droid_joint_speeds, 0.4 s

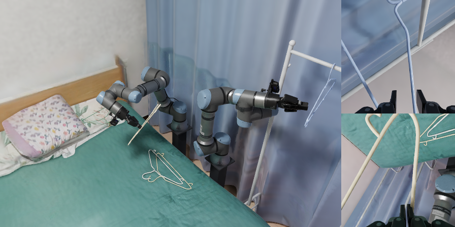R joints -69 -116 -53 -119 145 38, 549 52 455, -46 70 -55, -58 -70 -41, 6. L joints -17 -92 -70 -8 131 -50, 128 806 859, -41 90 13, 55 13 82, 30. Camera 1254 1326 1598, -48 -65 -58, -81 59 0

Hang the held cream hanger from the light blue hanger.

[0.00, 0.00, 0.00, 0.00, 0.00, 0.00, 1.00, -0.08, 0.29, -0.19, -0.36, -0.47, -0.55, 0.66]
